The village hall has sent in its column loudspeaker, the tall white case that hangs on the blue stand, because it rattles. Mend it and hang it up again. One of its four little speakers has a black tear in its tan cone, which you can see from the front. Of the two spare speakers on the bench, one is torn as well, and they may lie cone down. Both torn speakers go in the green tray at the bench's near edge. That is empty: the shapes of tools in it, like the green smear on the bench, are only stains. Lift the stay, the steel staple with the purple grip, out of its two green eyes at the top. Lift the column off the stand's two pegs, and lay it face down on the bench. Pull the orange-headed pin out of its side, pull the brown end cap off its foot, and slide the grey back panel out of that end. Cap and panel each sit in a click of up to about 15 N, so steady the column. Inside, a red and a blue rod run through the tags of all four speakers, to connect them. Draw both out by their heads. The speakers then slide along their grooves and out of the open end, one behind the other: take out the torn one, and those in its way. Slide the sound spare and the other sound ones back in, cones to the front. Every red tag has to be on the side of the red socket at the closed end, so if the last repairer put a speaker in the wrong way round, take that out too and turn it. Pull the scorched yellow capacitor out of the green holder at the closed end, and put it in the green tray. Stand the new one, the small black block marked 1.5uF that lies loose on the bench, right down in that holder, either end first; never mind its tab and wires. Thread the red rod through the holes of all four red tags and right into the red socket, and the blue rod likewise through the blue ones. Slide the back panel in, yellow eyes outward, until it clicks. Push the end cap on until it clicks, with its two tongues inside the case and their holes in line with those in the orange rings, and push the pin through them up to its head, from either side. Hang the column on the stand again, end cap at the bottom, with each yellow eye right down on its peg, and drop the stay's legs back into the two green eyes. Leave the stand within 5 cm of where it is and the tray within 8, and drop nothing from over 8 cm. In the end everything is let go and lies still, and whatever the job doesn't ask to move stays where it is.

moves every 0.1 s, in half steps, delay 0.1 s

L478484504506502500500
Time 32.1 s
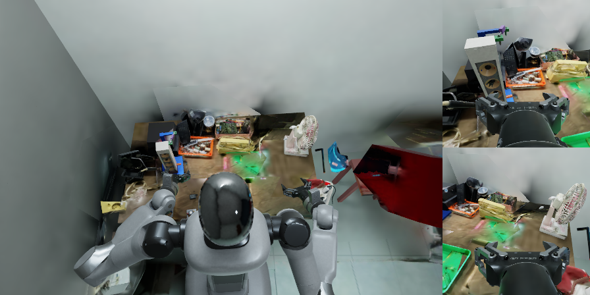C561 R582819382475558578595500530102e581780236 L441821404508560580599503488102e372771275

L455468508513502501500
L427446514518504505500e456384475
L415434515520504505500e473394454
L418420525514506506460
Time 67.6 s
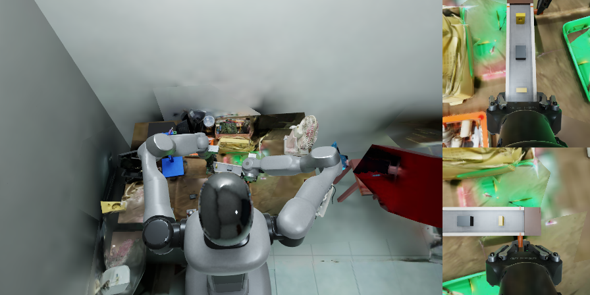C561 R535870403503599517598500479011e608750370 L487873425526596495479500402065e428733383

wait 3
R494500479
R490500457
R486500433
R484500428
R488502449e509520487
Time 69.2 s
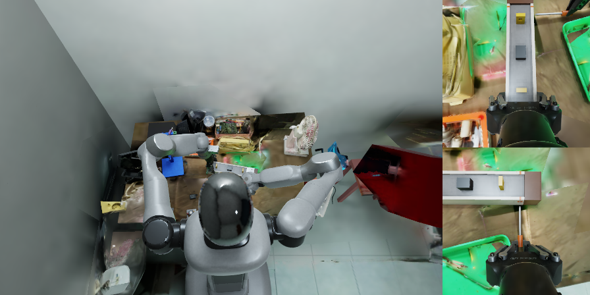C561 R531873383502599516598501480011e609755367 L487873425526596495479500402065e428733383

R509516495
R506512498
R503512497496500501490
R505514496
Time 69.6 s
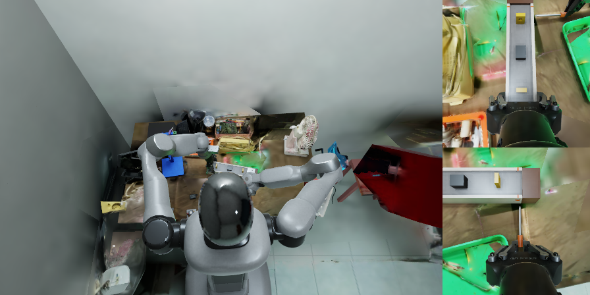C561 R532875382502599513598500480011e609756366 L487873425526596495479500402065e428733383

R508512498
R505508496
R503504497
R504502499
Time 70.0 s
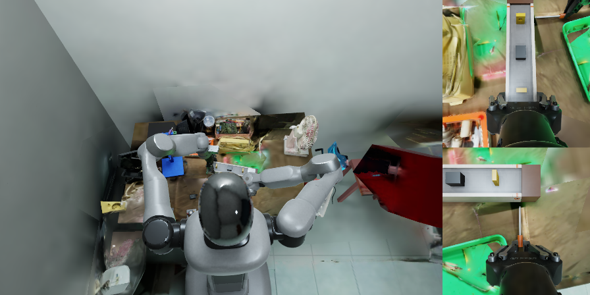C561 R532876382502599512598500479011e610757366 L487873425526596495479500402065e428733383

hold
hold
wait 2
R500500500498500501519
R500500500498500501520
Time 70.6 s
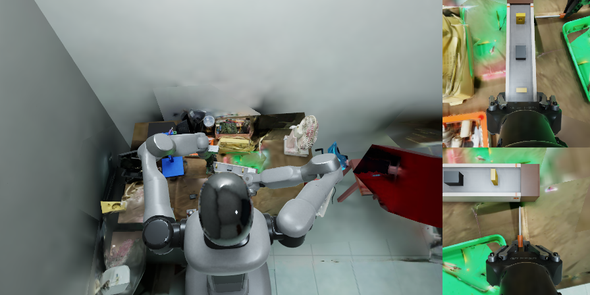C561 R533877382502599512598500480013e610757366 L487873425526596495479500402065e428733383

R501500502500500500517
R499498502500500500505
hold
hold
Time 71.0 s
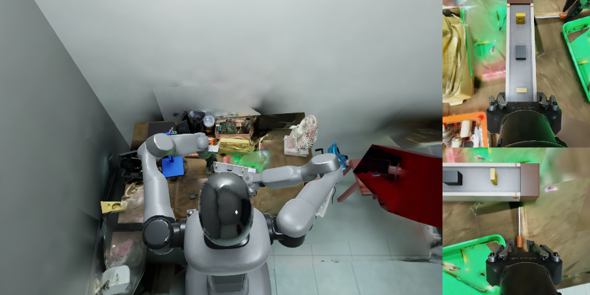C561 R533877382502599512598500479030e610755366 L487873425526596495479500402065e428733383

hold
R499474502502498499500
R499448504502496501500
R500444515503480503540
R509454525502466501540
R514466529504462501540e527470484
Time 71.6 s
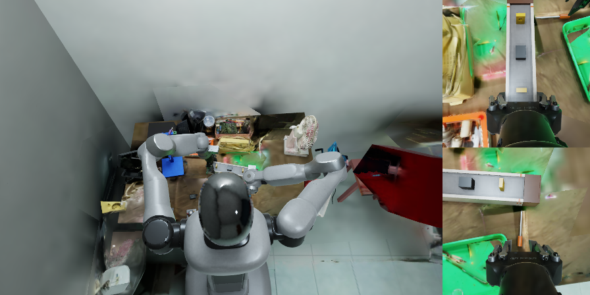C561 R533867385500599513600501493059e613750365 L487873425526596495479500402065e428733383

R514474529505464503531e528478480
R513480525503464503519
R514478529502464501509
R518482528504464501500
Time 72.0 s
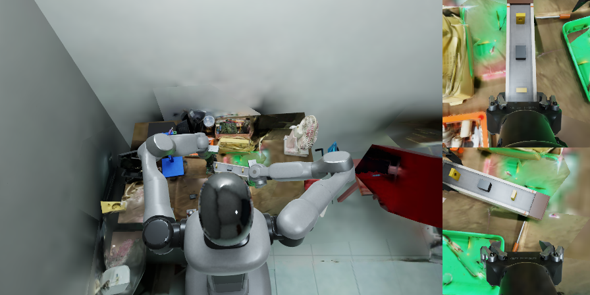C561 R535862390494599515598503521090e618744362 L487873425526596495479500402065e428733383

R519484530504462501500
R519488524502464499500
R518490528504464501500
R518492528504464501500
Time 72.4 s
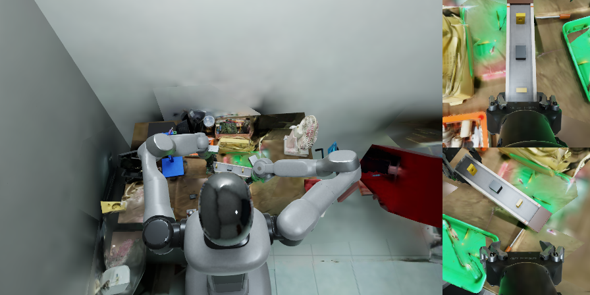C561 R537859396488598516588503548090e620739360 L487873425526596495479500402065e428733383

R520496526502464499500e499460504
R516496527502464501500e493456512
R519498530504462499500
R518502528504462499500
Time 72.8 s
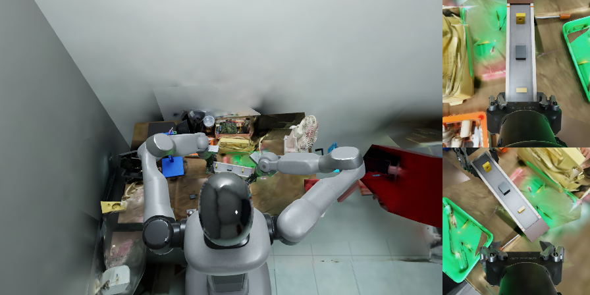C561 R539858401483598514574503567090e621733361 L487873425526596495479500402065e428733383

R514504527502464501500
R513506525502464501500e473456528
R512508528504464499500e463450537
R515510531503462497500
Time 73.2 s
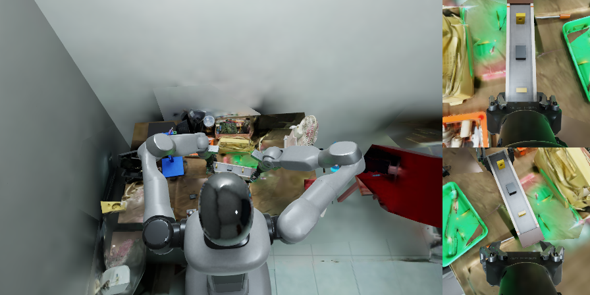C561 R541859406478597511550502587090e617727364 L487873425526596495479500402065e428733383

R512514530504462499500
R512522530504464501500
R509528526502464499500e458490535
R509538516501480498500e463504531
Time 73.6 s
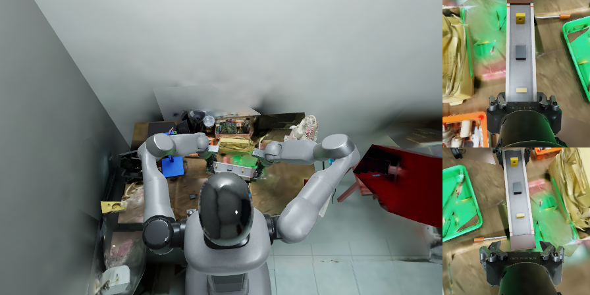C561 R542862412474596506524500597090e611724370 L487873425526596495479500402065e428733383

R507540509501492498500
R505540496
R503532495
R503524497
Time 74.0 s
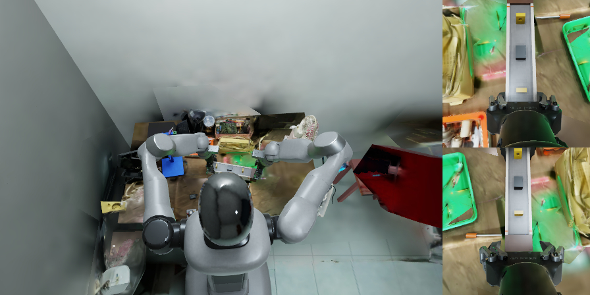C561 R543869413475597506521499598090e607726373 L487873425526596495479500402065e428733383

R501522498
R501520498
R499518496
R499516498
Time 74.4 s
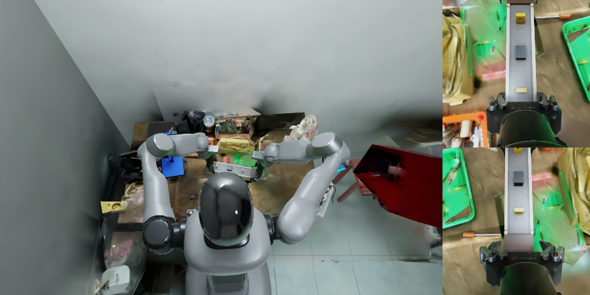C561 R543872413475597506521500598090e606728374 L487873425526596495479500402065e428733383

R499514498
R499514498
R499510498
R499506496
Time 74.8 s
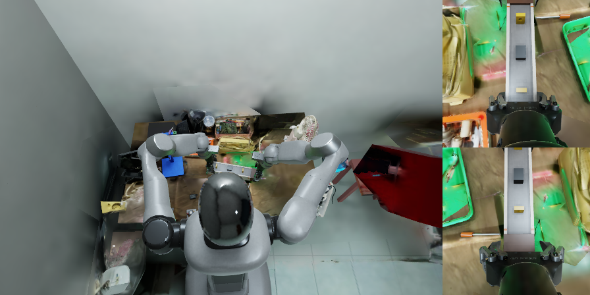C561 R543874413475597506521500598090e605729375 L487873425526596495479500402065e428733383

R498504499
R497504497500498500460
R497502497500498500460
R499502498500500500460
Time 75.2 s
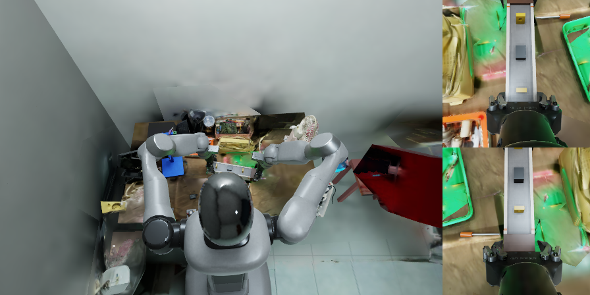C561 R543874413475597506521500598065e605730375 L487873425526596495480500402065e428733383

R500502500500500500460
R500502500500500500460
R500502500500500500460
hold
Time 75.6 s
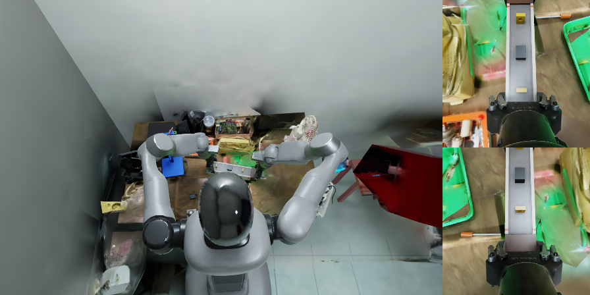C561 R543874413475597506521500598065e605729375 L487873425526596495480500402065e428733383

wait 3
R513500496
R529500494
R545500490
R559500490
R580502488 L491500505
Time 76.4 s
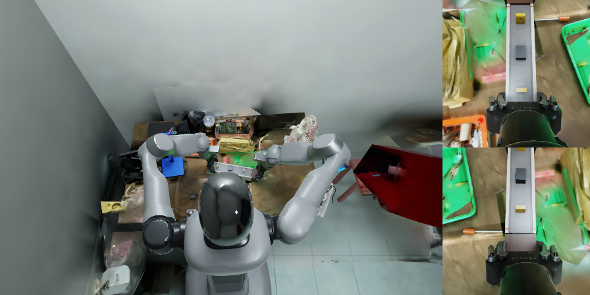C561 R547874411473596505519500598065e609729372 L489873424527596494479500402065e428733383

R592500487 L487500506
R568496490e544498463 L493500504
R554496491e538502465 L495500504
R543496492 L497500503
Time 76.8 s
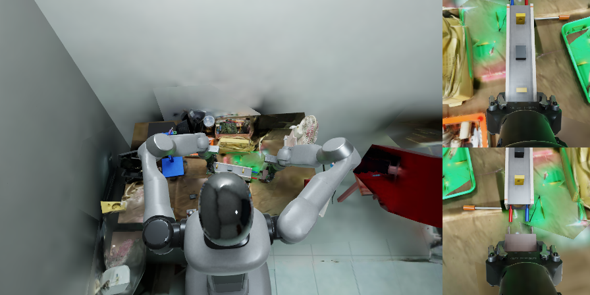C561 R561874409475597506520499598065e615727367 L488873424526596494479500402065e428733383

R532498504
R522498519
R509496547
R504496567
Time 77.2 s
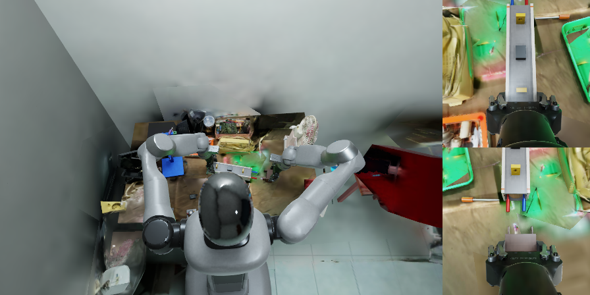C561 R566874412475597505521500598065e616728365 L488873425526596494479500402065e428733383

R502496553
R504496553e489518511
R502498553e485522513
R502496566
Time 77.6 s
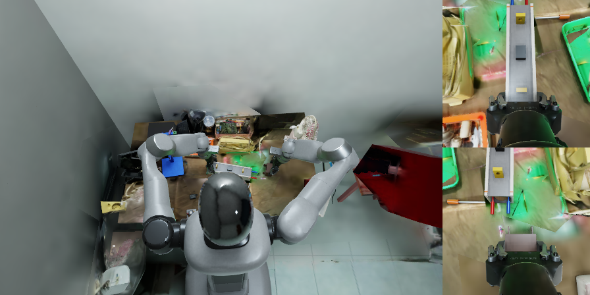C561 R566873423475597505521500598065e612730369 L488873425526596494479500402065e428733383

R504498551
R502500539
R503500532
R500498529
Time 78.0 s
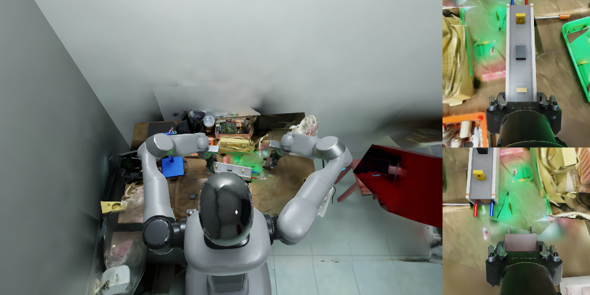C561 R567873432475597506521500598065e609733372 L488873425526596494479500402065e428733383

R501498525
R499498519
R500498515
R498498509
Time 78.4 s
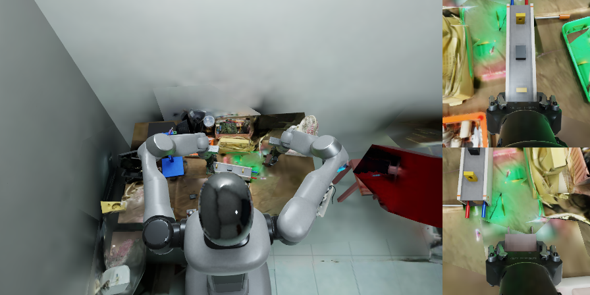C561 R567873436475597506521499598065e606734374 L488873425526596494479500402065e428733383

R498502507
R498504507
R498506509
R498504509
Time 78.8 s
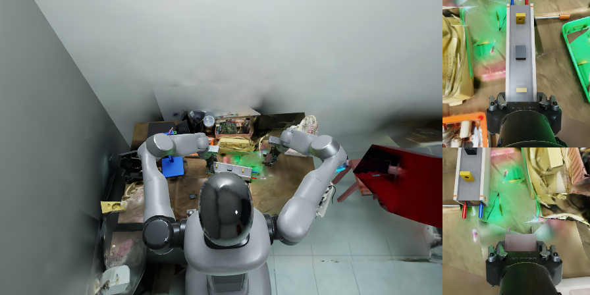C561 R567874437475597506521499598065e605735374 L488873425526596494479500402065e428733383

R499502504e501512498
Re505508496
hold
hold
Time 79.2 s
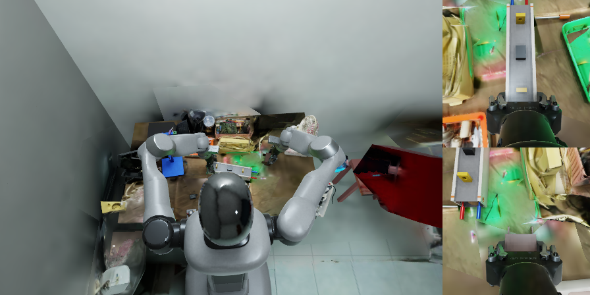C561 R567874438475597506520499598065e605737374 L488873425526596494479500402065e428733383

hold
hold
hold
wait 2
R498500501500500500526
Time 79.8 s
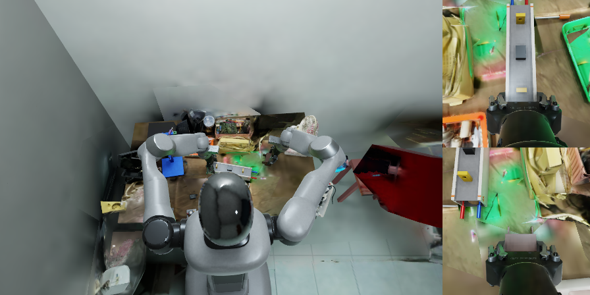C561 R567874438475597506521500598065e605737374 L488873425526596494479500402065e428733383

R498500501500500500526
R500500500500500500523
R500500500500500500507
hold
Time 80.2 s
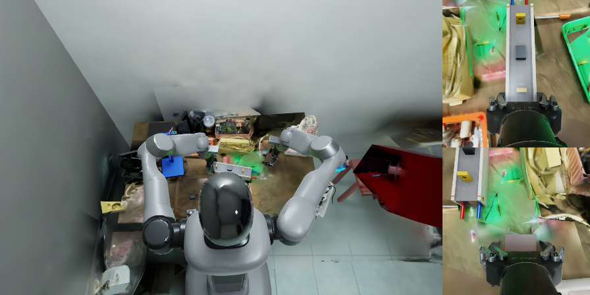C561 R567874438475597506521500598090e606736374 L488873425526596495479500402065e428733383

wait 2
R499476498
R501452498
R480430495500498506500
R461424486499498511500
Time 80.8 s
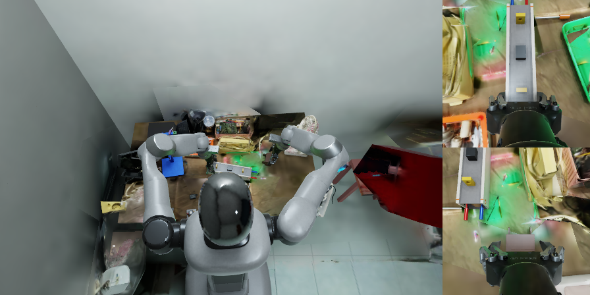C561 R567868438474596506521500598090e608733373 L488873425526596495479500402065e428733383

R441440481500500515500
R431458482502500516500e529498476
R430470478502500516500e527510478
R427476477503500518460
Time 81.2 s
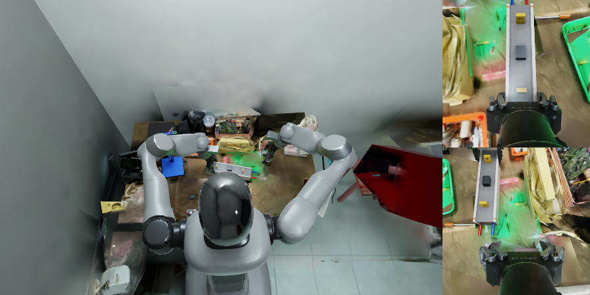C561 R554856435464593507521501598090e613728369 L488873425526596495479500402065e428733383

R427480475503500518460
R429484474503498518462
R427488475503498518482
R427492475503500518493
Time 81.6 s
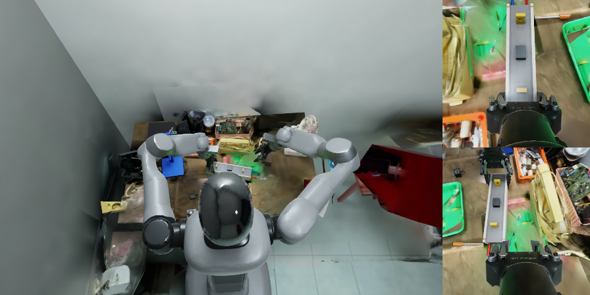C561 R540853431453588509521501598044e616731366 L488873425526596495479500402065e428733383

R426496473503500518500e511534489
R426500473503500518500e509540489
R426504473503500518500
R426506473503500518500
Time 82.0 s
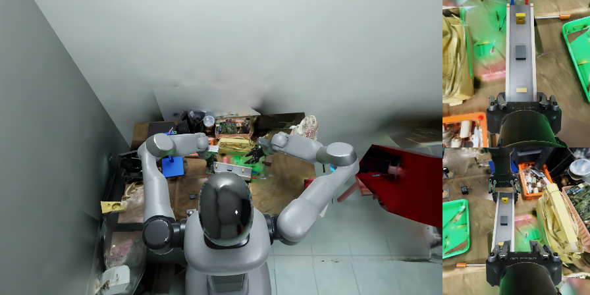C561 R526852427443581512521501598043e616736365 L488873425526596495479500402065e428733383

R428510472502500516500
R424514471502498516500
R429514474502498516500e492548500
R455510481501498510500e496536495
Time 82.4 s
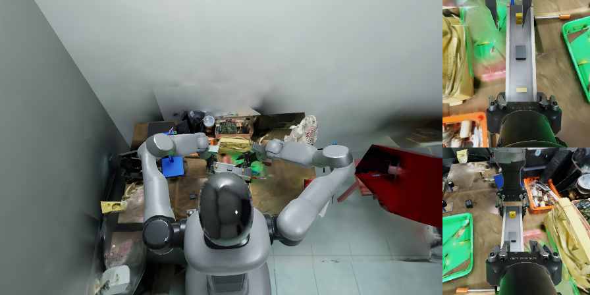C561 R512854422434574513521501598043e615742365 L488873425526596495479500402065e428733383

R472520487500500506500
R476526496502500506500
R475532492
R482526495501500502500
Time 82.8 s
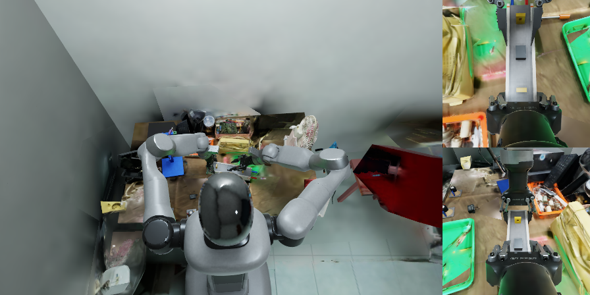C561 R507859421431571514521501598043e613747366 L488873425526596495479500402065e428733383

R487512497
R494512500
R494514502
R496516499
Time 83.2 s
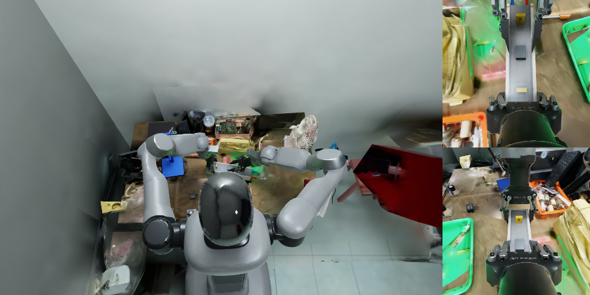C561 R506861420431571514521501598043e612750367 L488873425526596495479500402065e428733383

R496514499
R496514499
R496514499
R495514497
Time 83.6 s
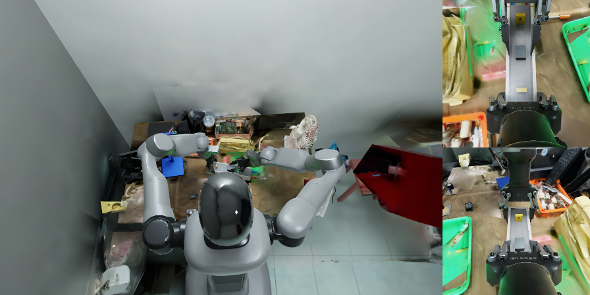C561 R505864421431571514521501598043e611751367 L488873425526596495479500402065e428733383

R498510499e499514496
R498506499e503510495
R498500499501500502460
R502500499500500500460
